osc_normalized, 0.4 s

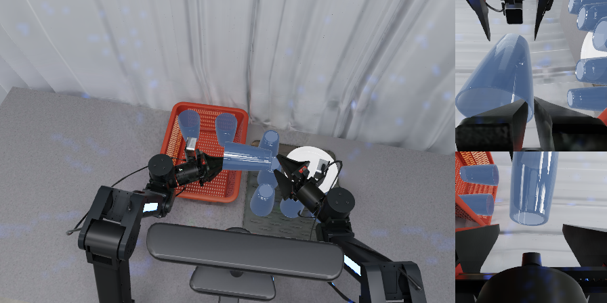R 410 -91 281, 71 70 -5, 1 6 100, 81. L 428 46 247, 43 -90 -1, -2 0 -100, 6. Camera 2 22 1048, 49 3 -87, 10 -100 2

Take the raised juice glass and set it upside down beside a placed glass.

[0.032, 0.127, 0.020, 0.037, 0.008, -0.010, -1.00, -0.005, -0.012, 0.003, -0.035, -0.005, -0.001, 1.00]
